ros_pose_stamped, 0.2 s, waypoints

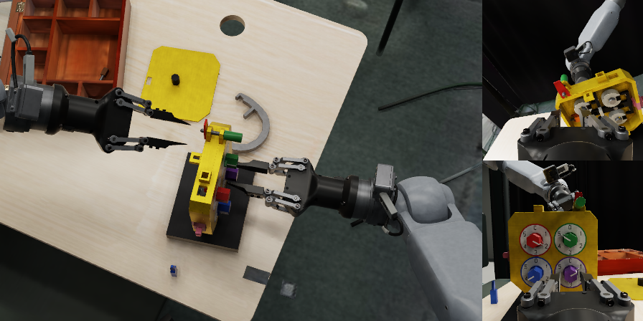R 441 187 81, -21 98 1, 98 21 0, 31. L 435 271 178, 36 -84 -40, -90 -20 -38, 28. Camera 108 33 1015, 35 15 -92, 40 -92 0
right_pose: {position: {x: 0.4414, y: 0.1870, z: 0.0809}, orientation: {x: -0.444, y: -0.547, z: -0.445, w: 0.553}}
right_gripper: {position: 0.0309}
left_pose: {position: {x: 0.4354, y: 0.2706, z: 0.1776}, orientation: {x: 0.585, y: -0.600, z: 0.509, w: 0.197}}
left_gripper: {position: 0.0281}

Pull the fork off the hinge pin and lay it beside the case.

right_pose: {position: {x: 0.4414, y: 0.1870, z: 0.0808}, orientation: {x: -0.444, y: -0.547, z: -0.444, w: 0.553}}
right_gripper: {position: 0.0319}
left_pose: {position: {x: 0.4378, y: 0.2748, z: 0.1839}, orientation: {x: 0.596, y: -0.565, z: 0.506, w: 0.265}}
left_gripper: {position: 0.0289}
